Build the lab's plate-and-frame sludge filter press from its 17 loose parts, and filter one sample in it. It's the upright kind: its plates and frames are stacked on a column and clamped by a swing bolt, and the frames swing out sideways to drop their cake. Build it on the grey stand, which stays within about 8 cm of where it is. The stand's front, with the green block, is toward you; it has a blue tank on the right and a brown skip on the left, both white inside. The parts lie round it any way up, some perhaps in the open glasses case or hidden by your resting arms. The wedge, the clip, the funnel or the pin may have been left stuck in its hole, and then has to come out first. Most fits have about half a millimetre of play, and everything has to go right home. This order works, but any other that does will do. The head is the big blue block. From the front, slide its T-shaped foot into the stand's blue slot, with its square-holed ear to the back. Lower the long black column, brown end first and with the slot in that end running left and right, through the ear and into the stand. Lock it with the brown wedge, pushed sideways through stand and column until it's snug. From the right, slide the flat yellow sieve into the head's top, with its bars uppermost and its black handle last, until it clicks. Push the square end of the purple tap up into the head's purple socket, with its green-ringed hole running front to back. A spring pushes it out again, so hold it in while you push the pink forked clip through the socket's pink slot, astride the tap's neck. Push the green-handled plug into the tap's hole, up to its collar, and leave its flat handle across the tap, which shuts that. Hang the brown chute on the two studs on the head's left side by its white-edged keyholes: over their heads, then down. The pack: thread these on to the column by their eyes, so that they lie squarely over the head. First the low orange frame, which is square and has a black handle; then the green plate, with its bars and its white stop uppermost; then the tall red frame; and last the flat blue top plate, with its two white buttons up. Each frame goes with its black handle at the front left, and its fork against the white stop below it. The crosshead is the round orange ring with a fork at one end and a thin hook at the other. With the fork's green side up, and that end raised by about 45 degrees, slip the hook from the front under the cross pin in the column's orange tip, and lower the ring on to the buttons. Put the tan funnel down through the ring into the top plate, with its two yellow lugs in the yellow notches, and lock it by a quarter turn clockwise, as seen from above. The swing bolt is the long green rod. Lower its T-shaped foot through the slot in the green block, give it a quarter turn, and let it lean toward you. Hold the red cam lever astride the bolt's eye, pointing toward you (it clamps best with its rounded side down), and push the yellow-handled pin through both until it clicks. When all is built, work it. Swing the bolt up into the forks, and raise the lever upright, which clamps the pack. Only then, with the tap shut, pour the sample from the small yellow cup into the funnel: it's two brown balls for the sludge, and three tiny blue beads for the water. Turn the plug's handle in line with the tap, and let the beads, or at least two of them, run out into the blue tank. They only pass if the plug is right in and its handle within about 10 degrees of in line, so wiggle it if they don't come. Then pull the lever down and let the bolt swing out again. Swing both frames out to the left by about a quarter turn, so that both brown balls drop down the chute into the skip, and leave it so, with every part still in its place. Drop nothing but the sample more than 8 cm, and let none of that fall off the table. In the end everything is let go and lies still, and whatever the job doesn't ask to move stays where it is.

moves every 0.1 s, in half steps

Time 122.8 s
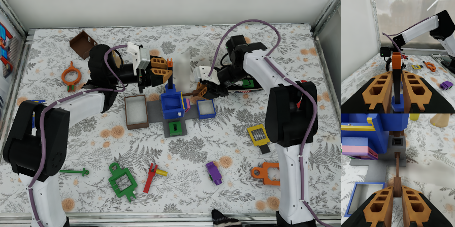C565 R522706363429570489485500599013 L500663360599501512512498401014

R501502494 L498524504
R501502494 L498520504
R501500494 L498518504
R504502495 L498518504
R504502495 L498516504
